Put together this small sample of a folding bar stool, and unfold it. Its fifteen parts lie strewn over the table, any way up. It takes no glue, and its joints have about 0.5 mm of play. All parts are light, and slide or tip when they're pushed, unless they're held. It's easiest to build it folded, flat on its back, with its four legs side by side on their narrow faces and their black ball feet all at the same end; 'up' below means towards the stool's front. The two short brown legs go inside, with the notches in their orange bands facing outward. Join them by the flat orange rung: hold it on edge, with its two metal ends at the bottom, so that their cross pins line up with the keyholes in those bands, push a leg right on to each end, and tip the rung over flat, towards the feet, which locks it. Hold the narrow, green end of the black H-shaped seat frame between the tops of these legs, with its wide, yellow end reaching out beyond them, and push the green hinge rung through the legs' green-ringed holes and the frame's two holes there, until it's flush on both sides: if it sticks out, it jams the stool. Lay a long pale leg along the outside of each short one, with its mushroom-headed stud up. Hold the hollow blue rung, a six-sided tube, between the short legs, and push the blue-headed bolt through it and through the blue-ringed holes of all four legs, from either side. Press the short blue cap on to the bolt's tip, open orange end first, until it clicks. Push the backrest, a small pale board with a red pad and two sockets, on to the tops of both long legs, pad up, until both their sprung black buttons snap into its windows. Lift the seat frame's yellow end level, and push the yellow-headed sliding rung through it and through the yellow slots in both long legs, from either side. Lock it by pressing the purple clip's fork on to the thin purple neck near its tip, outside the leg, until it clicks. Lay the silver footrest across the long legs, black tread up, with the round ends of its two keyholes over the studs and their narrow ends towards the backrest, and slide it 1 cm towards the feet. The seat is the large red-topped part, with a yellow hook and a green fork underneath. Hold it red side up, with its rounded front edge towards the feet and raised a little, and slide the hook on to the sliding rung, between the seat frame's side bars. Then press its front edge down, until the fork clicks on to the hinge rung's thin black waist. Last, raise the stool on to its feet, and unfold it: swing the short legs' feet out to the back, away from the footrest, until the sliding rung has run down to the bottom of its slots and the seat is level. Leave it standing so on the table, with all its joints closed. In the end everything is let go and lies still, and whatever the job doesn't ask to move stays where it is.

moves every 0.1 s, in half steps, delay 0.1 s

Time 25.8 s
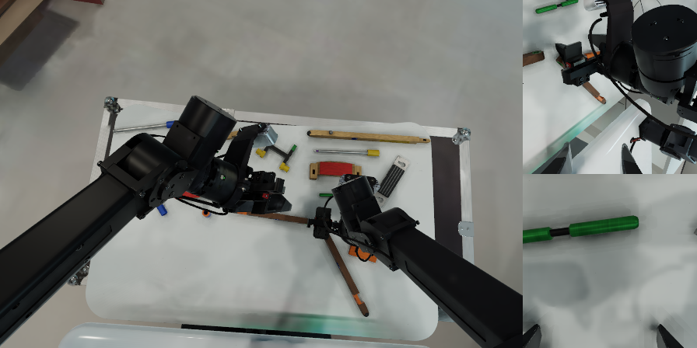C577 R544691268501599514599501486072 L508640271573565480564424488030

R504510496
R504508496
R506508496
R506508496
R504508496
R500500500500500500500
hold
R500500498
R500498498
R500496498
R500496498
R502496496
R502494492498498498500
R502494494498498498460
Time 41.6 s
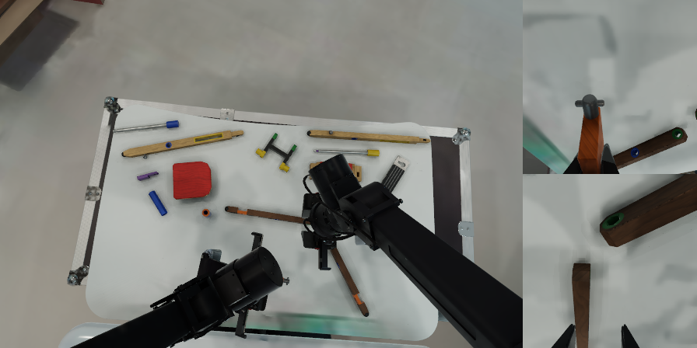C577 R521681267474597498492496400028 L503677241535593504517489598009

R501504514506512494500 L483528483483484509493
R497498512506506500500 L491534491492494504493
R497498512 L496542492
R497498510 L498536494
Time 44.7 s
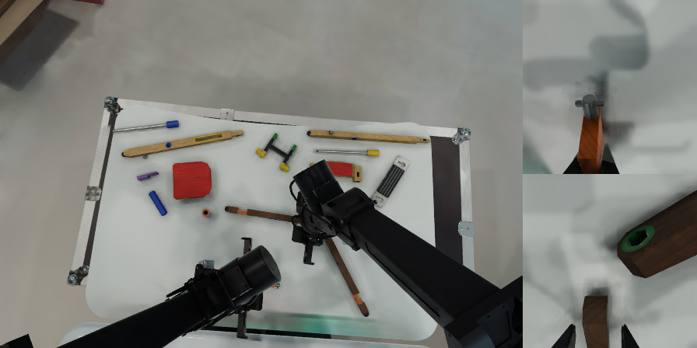C577 R519690270479598505484501401028 L499687239529596498507500600009

R502506498
R502506498
R502504498
hold
R500502500500498500472
R500502500500500500472
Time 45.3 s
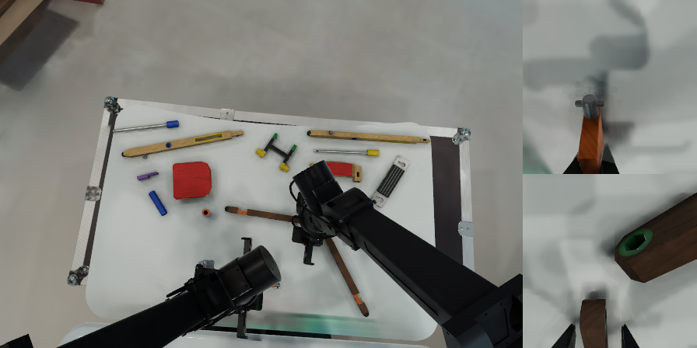C577 R519690270479598504484501401021 L499687239529596498507500600009

R500502500500500500485
R500500500500500500489
R500500500500500500489
R500500500500500500489
R500490500
R500480500
R500468500
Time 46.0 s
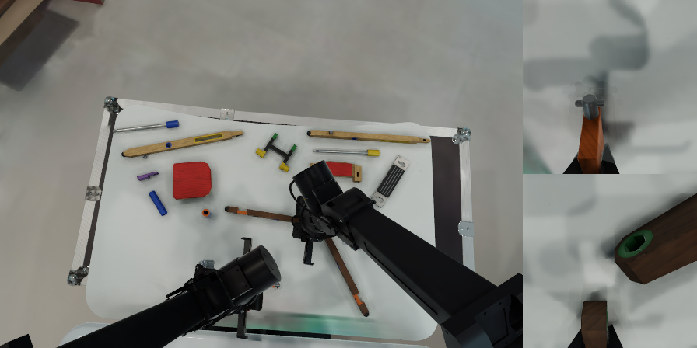C577 R519690270479598504484500401011 L499687239529596498507500600009

R498460500
R492466504502482500490
R489476509504466496490
R475482514506436494490
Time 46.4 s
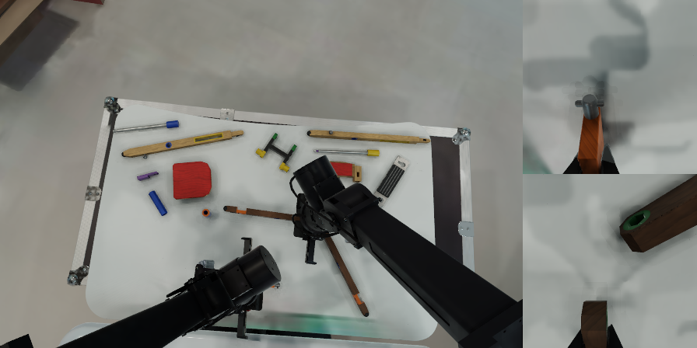C577 R519685271479598504489501401011 L499687239529596498507500600009

R467486514505414492490
R454488507503400492490
R446490501502396492490
R433494488498394492490
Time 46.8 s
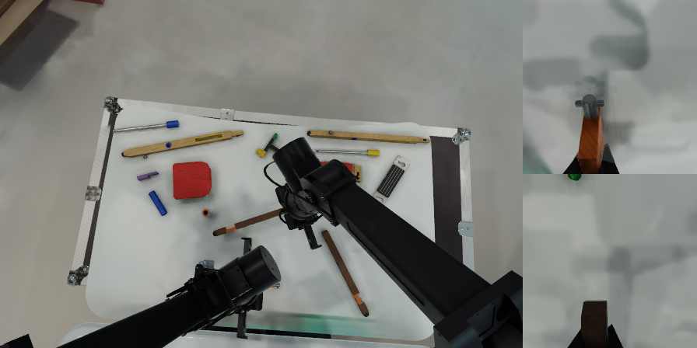C577 R511682275483598497538504408012 L499687239529596498507500600009

R429494482498394492490
R426496473494394494490
R428496468492394497490
R442498468490408499490
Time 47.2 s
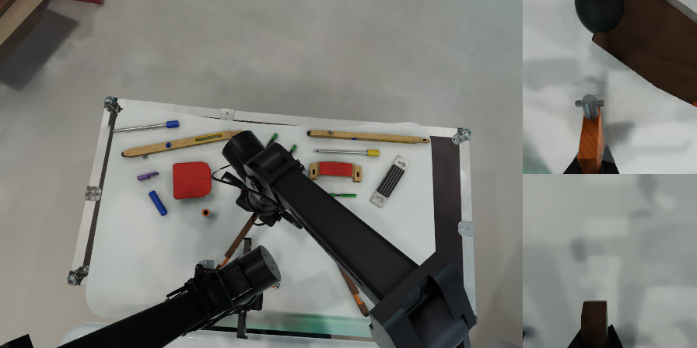C577 R496682274491599487587502450012 L499687239529596498507500600009

R456496469490422499490
R477504477494450498490
R491512485496472500490
R500524494498488500490
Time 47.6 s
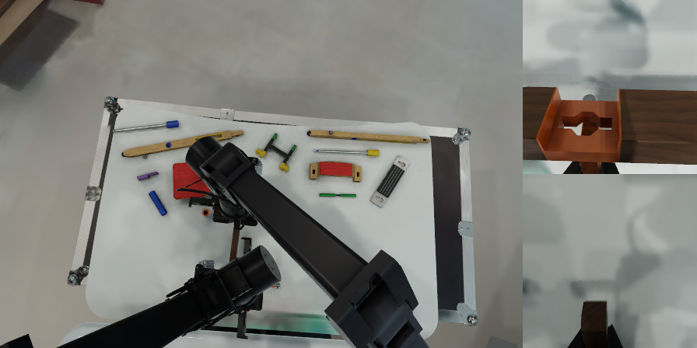C577 R488683270498598480599500490012 L499687239529596498507500600009

R500534500
R500534500
R500524502
R500510502
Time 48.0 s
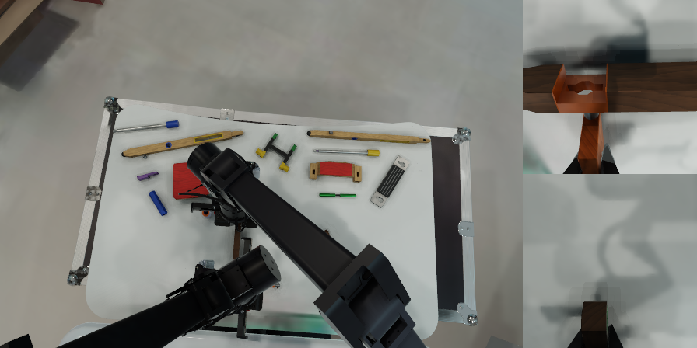C577 R488689269499598480600500493012 L499687239529596498507500600009

hold
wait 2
R502498500
R504496500
R506496500
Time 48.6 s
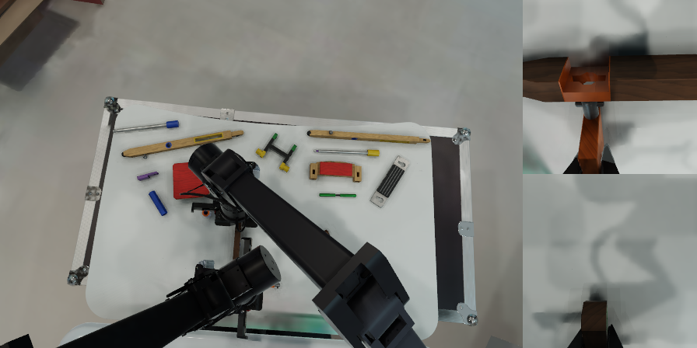C577 R488690269498598480600500493012 L499687239529596498507500600009

R508496500
R510496499
R514496501
R516496501
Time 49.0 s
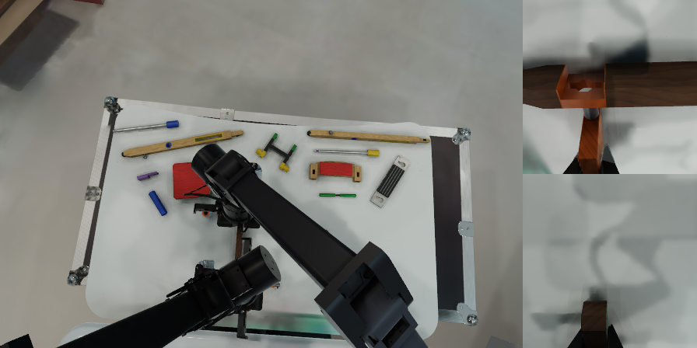C577 R489690269498598479600501493012 L499687239529596498507500600009

R516496501
R518496501
R520496503
R518496503 L496500502
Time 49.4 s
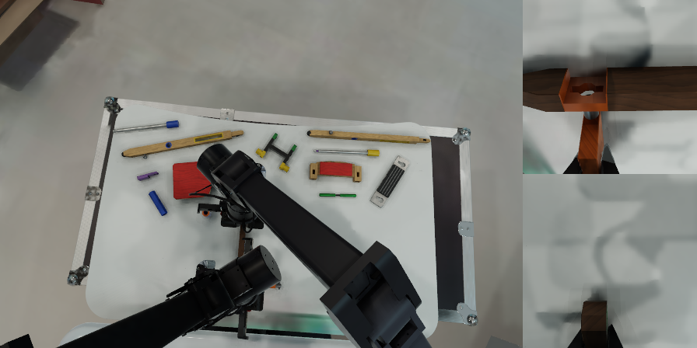C577 R491690268496598479600502492012 L500687238530595497508501600009

R516496503 L494500500
R512496501 L494502500
R510496503
R508496502 L504498500
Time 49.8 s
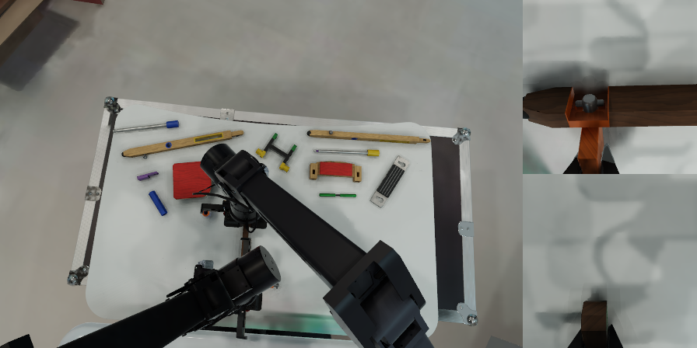C577 R492690268497598479600502493012 L499687239528596497507500600009

R508496502 L504498500
R506496502
R504496502
R504498500
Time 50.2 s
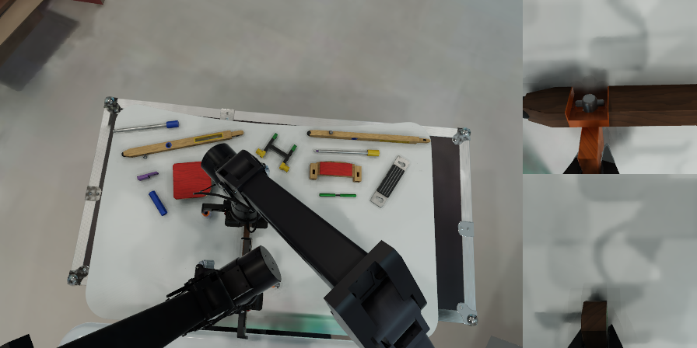C577 R493690269497598479600501493012 L499687239529596498507500600009

hold
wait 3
R500502500
R500506498
R500506500500500500514
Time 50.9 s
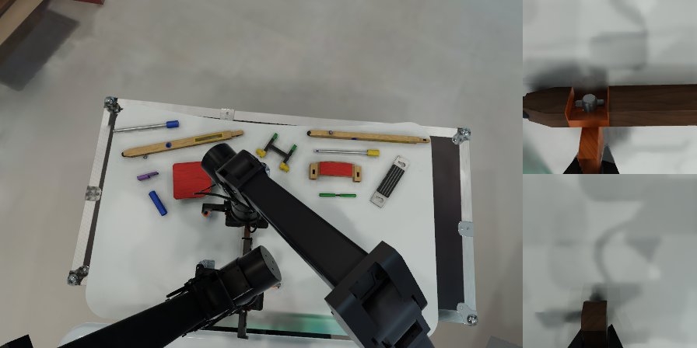C577 R493690269498598480600501493011 L500687239530595498507500600009

R500506500500500500511
R498504500500500500508
R490502499 L506496504
R488502499498504504500 L508498503
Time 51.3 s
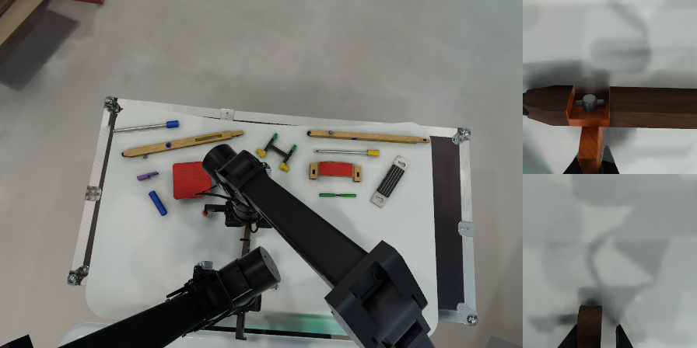C577 R495690269500598480600499495022 L498687238528596497507501600009

R490502499498504504500 L506498504
R492492497 L504498502
R494480498
R496464498
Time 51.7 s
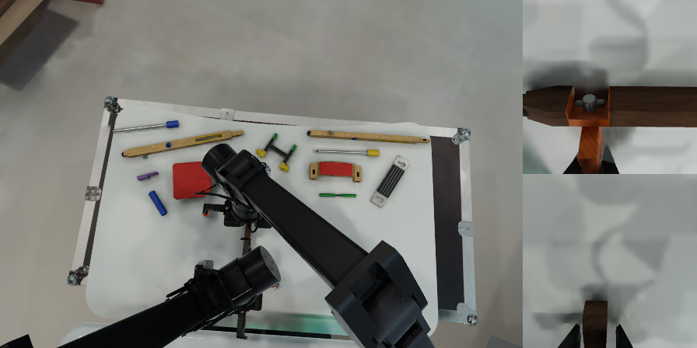C577 R494690269499598480600500494022 L499687239529596498507500600009

R496450498
R512446499500496502500
R528448500500490502500
R568446498502478500500
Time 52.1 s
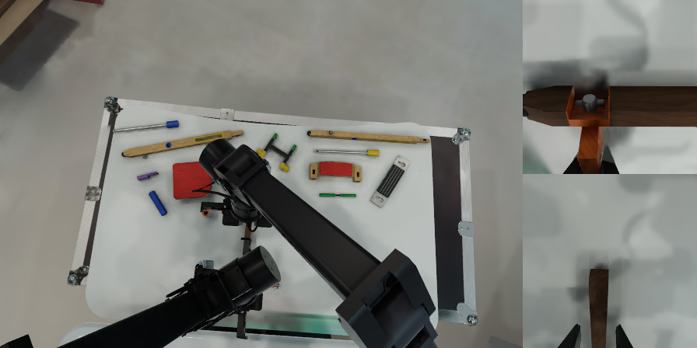C577 R494682269499598480600500495022 L499687239529596498507500600009

R602444496502466500500
R628462488504456498504
R639484479504448498500
R631520472502450498500
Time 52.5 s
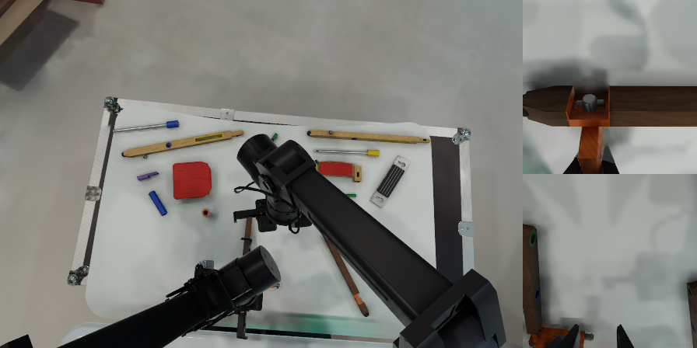C577 R514674266503598480599500515024 L499687239529596498507500600009

R614540469502452500500
R579544477502464502500
R549538489502474502500
R518520501504486502500
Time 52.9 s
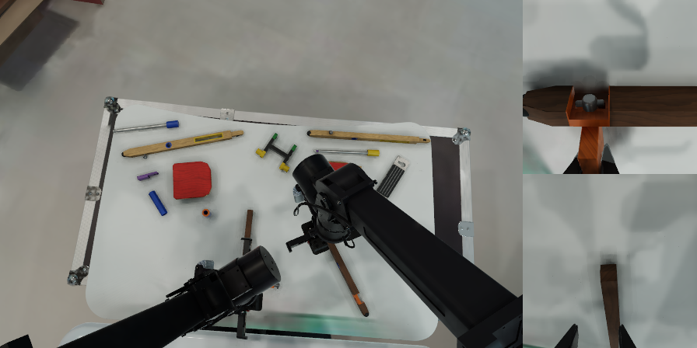C577 R534681259509597479592499538025 L499687239529596497507500600009

R506506504504494502500
R500498504
hold
hold
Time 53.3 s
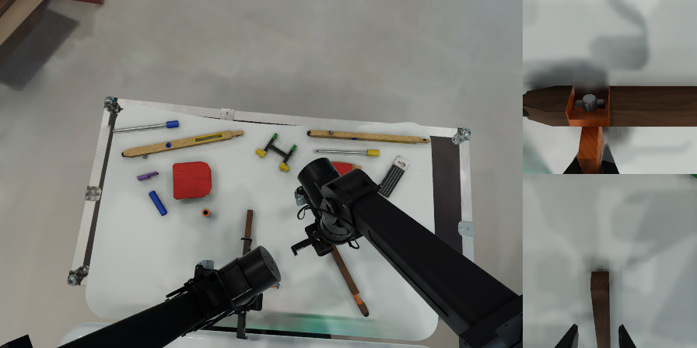C577 R535682259509598481591500542025 L499687239529596497507500600009

hold
R502508500
R502516498
R504524498
R504528496
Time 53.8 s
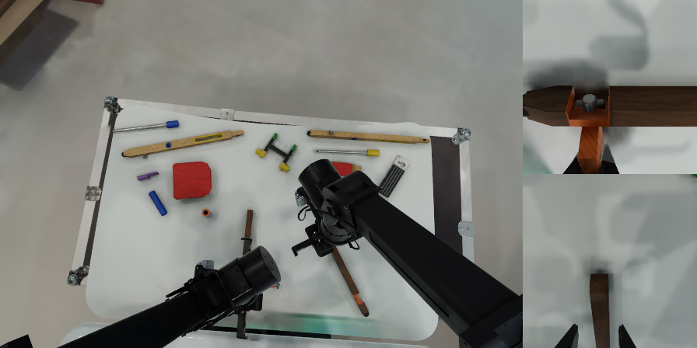C577 R536683259509598482591500542025 L499687239529596497507500600009

R504526496
R502522498
R502518498
R502520496
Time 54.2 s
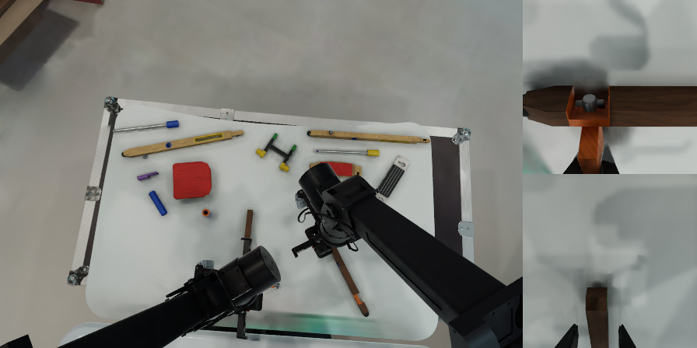C577 R536687259508598482591500542025 L499687239529596497507500600009

R502520496
R502518498
R502512498
R502508498
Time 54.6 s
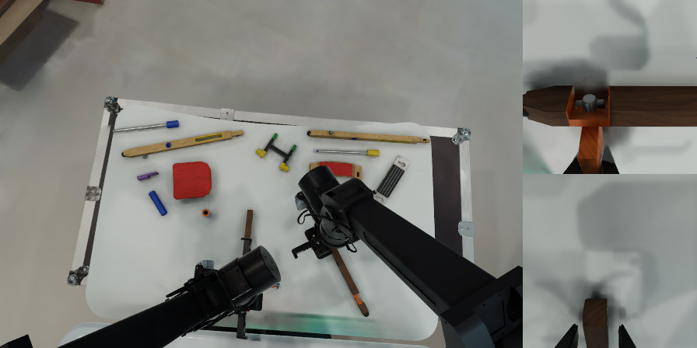C577 R536690258508598482591500542025 L499687239529596497507500600009

R502506498
R502504498
R502504498
hold
R502502498498500498475
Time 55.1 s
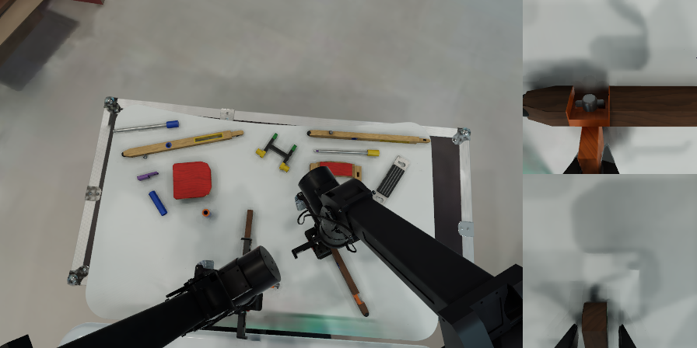C577 R536690258509598482591500542025 L499687239529596497507500600009

R500502500498500498475
R500500500498500500487
R500500500500500500489
R500500500500500500489
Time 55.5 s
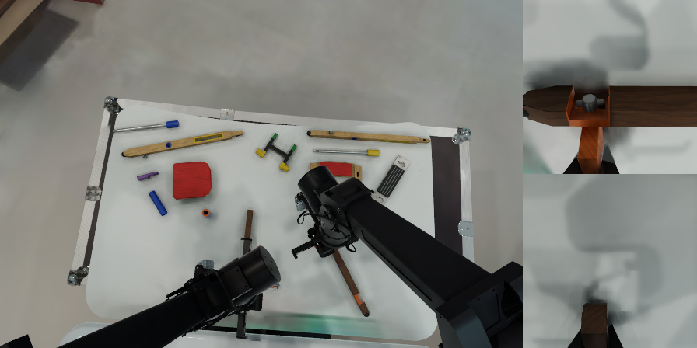C577 R536691258509598481591500542012 L499687239529596497507500600009

R500500500500500500489
R500490500
R500482500
R500470500
R498462500
R480468507500512500490
R463478512500524500490
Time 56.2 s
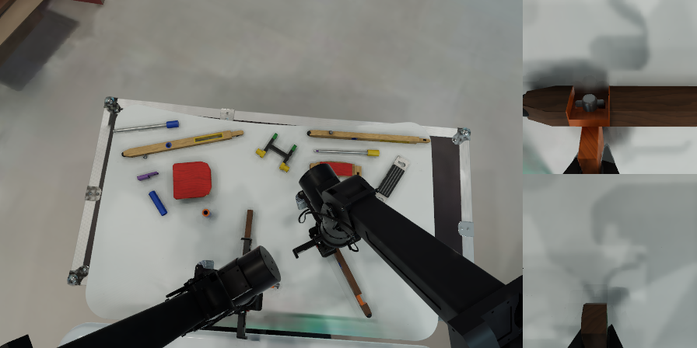C577 R536686259509598481591500542011 L499687239529596497507500600009

R425484525500548502490
R404486530496566502490
R404486530496566502490
R421488523496558502490
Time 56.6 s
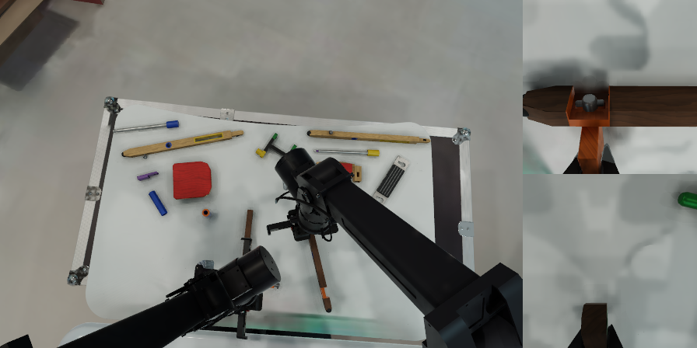C577 R522683265503598481599500515011 L499687239529596497507500600009

R456502509496538500490
R478514501496520500490
R492528498498508500490
R492536500
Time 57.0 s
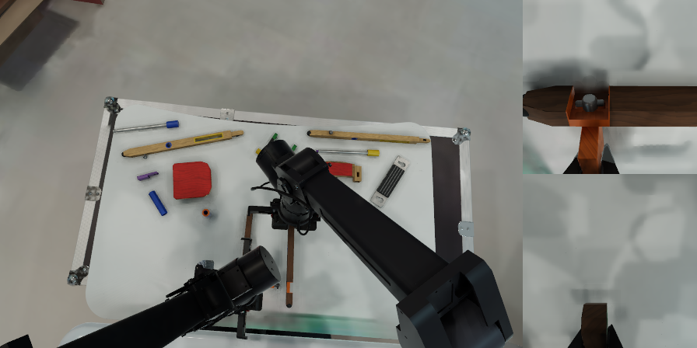C577 R515685267499598479600499495011 L499687239529596497507500600009

R494530500
R494522500
R494510502
R496504500
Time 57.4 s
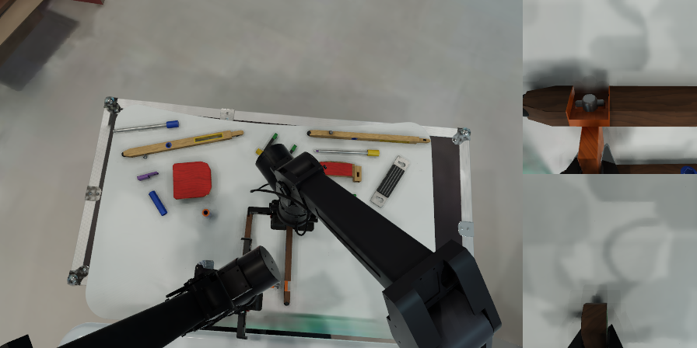C577 R515690267499598480600500494011 L499687239529596497507500600009

hold
hold
hold
hold
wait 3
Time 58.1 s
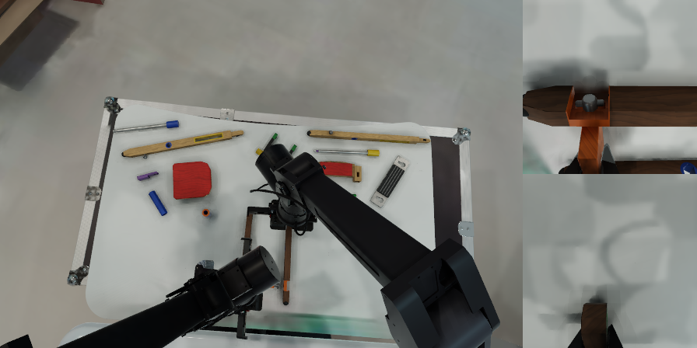C577 R515690267498598479600500494011 L499687239529596497507500600009

hold
R498500498
R496500498
R492500500
R490502501
R488502501
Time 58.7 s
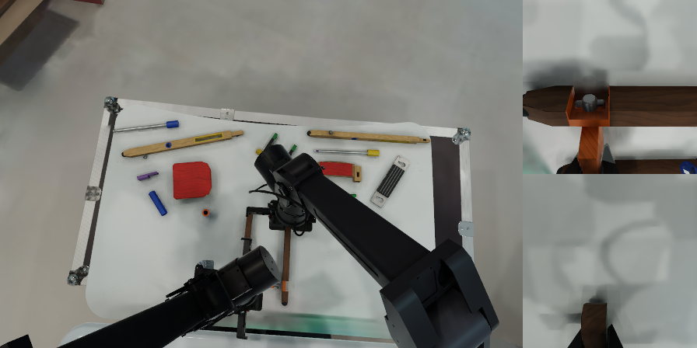C577 R514690267498598480600501493012 L499687239529596497507500600009

R486502499
R484500499
R484500499
R486500499
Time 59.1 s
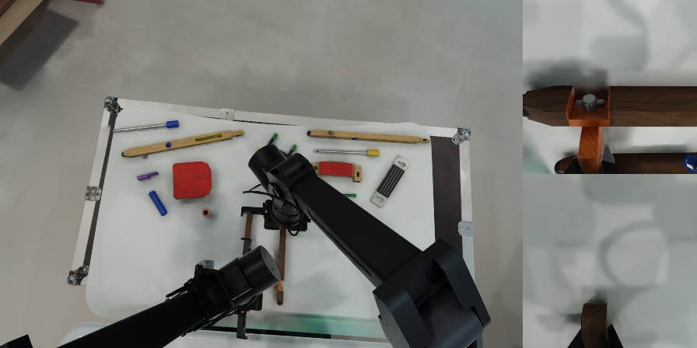C577 R511690267498598480600501494012 L499687239529596497507500600009

R488500499
R492500498
R494500498
R494500498
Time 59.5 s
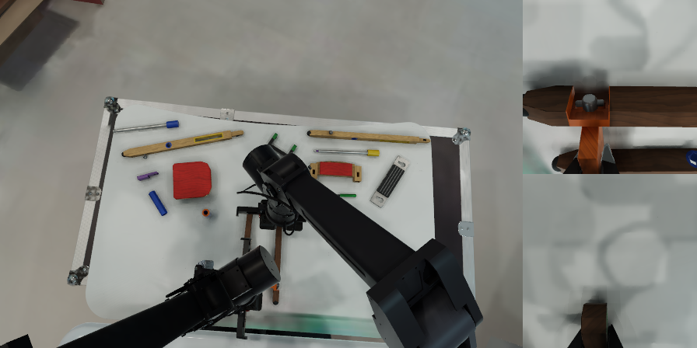C577 R509691267498598480600501494012 L499687239529596497507501600009

R496500498
R496498498
R496498500
R496498500
hold
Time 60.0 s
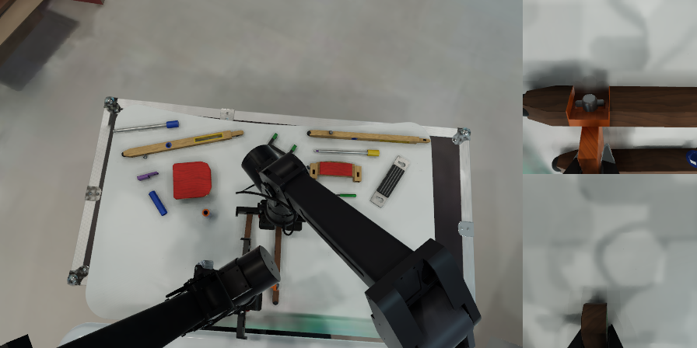C577 R509691267499598480600500494012 L499687238529596497507501600009

hold
hold
R496500500 L502500502504500500493
R498500502 L502500502506500500493
R498500506 L502498506514500499493
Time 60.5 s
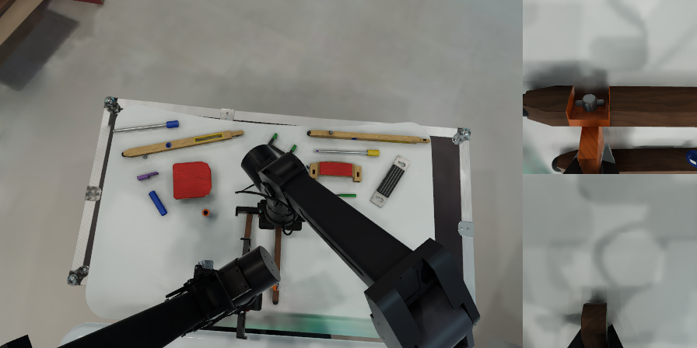C577 R509691268499598480600500494012 L499687239529596498507500600009

R498498508 L503498510520500497493
R501500510 L505500512524500497493
R501500512 L505500514526498496493
R501500512 L505498514526498496493
